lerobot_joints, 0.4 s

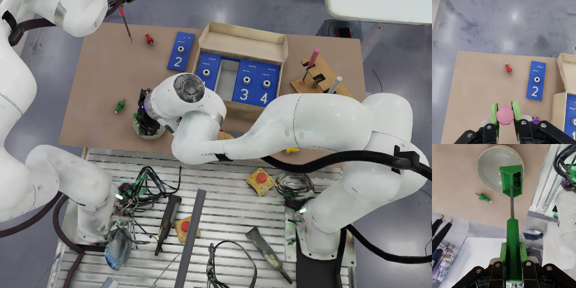R joints 38 -3 35 -123 1 155 153, 185 230 245, 16 52 -84, -95 -14 -27, 19. L joints -20 -34 1 -128 22 124 -36, 490 312 396, 54 12 -84, 20 -98 -1, 19. Camera -248 -25 1162, 37 1 -93, 8 -100 1
{"right_j1.pos": 38.1, "right_j2.pos": -2.8, "right_j3.pos": 35.1, "right_j4.pos": -123.0, "right_j5.pos": 0.7, "right_j6.pos": 154.9, "right_j7.pos": 152.7, "right_grip.pos": 23, "left_j1.pos": -20.0, "left_j2.pos": -33.9, "left_j3.pos": 1.2, "left_j4.pos": -128.1, "left_j5.pos": 22.2, "left_j6.pos": 123.8, "left_j7.pos": -36.1, "left_grip.pos": 23}

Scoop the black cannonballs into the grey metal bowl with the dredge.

{"right_j1.pos": 37.4, "right_j2.pos": 0.9, "right_j3.pos": 33.0, "right_j4.pos": -117.9, "right_j5.pos": 11.7, "right_j6.pos": 149.4, "right_j7.pos": 143.3, "right_grip.pos": 0, "left_j1.pos": -20.0, "left_j2.pos": -33.9, "left_j3.pos": 1.2, "left_j4.pos": -128.1, "left_j5.pos": 22.2, "left_j6.pos": 123.8, "left_j7.pos": -36.1, "left_grip.pos": 0}
